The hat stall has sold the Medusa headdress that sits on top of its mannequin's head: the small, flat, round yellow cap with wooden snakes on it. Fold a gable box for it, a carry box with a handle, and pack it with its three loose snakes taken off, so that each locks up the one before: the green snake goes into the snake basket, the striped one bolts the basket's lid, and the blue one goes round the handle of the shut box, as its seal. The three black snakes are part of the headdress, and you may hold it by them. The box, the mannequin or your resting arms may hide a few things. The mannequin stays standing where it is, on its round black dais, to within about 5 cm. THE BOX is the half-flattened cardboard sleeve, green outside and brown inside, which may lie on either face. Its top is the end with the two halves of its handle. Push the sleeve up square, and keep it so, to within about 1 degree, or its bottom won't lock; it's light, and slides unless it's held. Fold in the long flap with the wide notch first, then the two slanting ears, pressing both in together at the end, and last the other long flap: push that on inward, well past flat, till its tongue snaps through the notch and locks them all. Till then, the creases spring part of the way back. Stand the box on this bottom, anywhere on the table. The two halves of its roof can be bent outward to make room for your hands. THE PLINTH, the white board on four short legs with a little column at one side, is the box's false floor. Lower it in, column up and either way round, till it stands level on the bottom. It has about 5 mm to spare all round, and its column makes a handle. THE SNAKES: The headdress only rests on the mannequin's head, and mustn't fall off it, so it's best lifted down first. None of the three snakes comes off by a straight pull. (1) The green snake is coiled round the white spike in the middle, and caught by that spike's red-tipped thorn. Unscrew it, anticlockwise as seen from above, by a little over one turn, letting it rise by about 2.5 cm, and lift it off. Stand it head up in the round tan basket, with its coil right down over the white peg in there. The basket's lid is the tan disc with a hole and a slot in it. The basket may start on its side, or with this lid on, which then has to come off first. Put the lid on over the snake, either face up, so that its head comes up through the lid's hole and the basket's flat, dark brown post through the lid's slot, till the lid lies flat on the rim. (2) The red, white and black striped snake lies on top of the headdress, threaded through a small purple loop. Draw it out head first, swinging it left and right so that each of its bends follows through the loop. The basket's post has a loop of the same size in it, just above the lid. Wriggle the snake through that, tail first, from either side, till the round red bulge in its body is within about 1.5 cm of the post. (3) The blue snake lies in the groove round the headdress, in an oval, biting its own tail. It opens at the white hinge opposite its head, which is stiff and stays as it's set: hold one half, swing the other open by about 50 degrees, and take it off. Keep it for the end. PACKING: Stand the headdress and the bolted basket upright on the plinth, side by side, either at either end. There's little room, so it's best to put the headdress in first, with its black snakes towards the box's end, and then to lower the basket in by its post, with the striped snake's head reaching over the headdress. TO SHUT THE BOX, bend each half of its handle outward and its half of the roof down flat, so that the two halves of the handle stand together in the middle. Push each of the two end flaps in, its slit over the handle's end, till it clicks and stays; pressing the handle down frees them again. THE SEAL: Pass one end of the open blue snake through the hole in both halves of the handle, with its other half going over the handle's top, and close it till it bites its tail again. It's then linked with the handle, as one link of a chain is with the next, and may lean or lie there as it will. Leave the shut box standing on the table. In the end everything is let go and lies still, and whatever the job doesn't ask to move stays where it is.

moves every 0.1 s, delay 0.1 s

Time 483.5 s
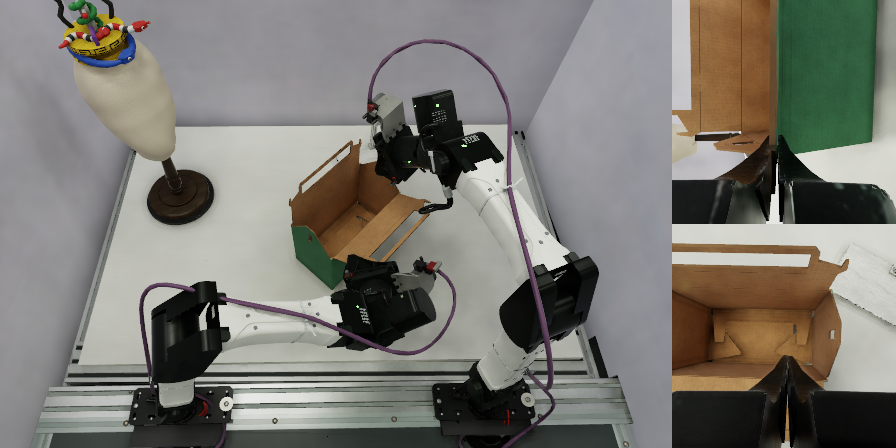C558 R522674393440562551564500577000 L512694353504533594538587468003

R475524516497502497500 L498500500
R480516514499502498500
R475518515499502498500
R474521514498502498500
